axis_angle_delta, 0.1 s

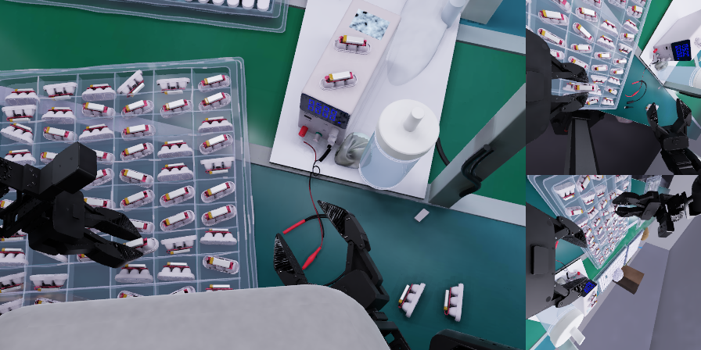R 327 -49 166, 77 59 -25, 63 -64 44, 74. L 260 191 97, -3 -61 -79, -89 -34 29, 22. Camera 150 -26 891, 31 5 -95, 16 -99 0

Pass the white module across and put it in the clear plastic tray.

right position: -0.4 -2.4 2.1; rotation: -0.62 -0.76 -0.16 0.1; gripper: 7.4
left position: -3.8 4.6 -1.0; rotation: 0.83 -0.50 -0.25 13.9; gripper: 0.0
